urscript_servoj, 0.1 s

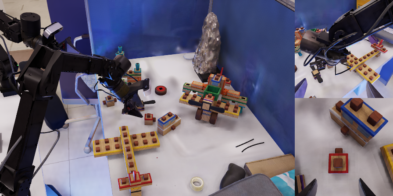R joints 34 122 91 -37 34 54, 446 -104 63, 55 -27 -79, -43 -90 1, 53. L joints -45 57 34 13 -1 4, 251 35 252, 65 -74 -19, -75 -66 0, 77. Camera 161 -819 740, 31 71 -63, 92 -40 0
servoj([0.5891, 2.1227, 1.5895, -0.6407, 0.5858, 0.9479]) # right
rq_move(101) # right
servoj([-0.7937, 1.0027, 0.6007, 0.2338, -0.0114, 0.0698]) # left
rq_move(33) # left

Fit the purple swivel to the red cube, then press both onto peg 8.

servoj([0.5891, 2.1216, 1.5895, -0.6415, 0.5832, 0.9480]) # right
rq_move(30) # left
